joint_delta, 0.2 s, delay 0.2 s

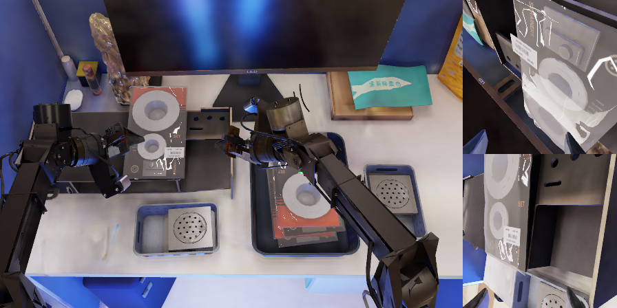R joints 19 113 99 -28 -28 39, 482 -41 200, 43 66 -61, 7 -70 -71, 54. L joints -1 117 108 -41 40 160, 517 161 203, 43 -68 -59, 14 70 -70, 55. Camera -7 3 1005, 51 -5 -86, -11 -99 0

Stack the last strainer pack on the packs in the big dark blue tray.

R559590582539574535501 L549545511497519563501
